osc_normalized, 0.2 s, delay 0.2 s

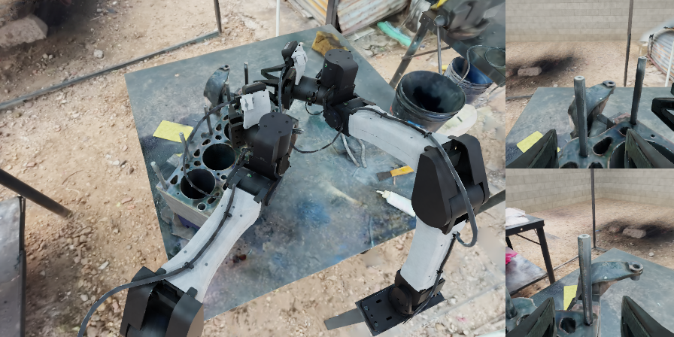R 558 -163 302, 71 71 -5, 71 -71 -1, 45. L 484 -76 315, 100 1 -4, 1 -100 0, 44. Camera 47 69 773, 50 -20 -84, -37 -93 0

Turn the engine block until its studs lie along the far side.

[0.000, 0.000, 0.000, 0.000, 0.000, 0.000, 0.09, 0.001, 0.002, -0.009, 0.000, 0.005, 0.002, 0.08]
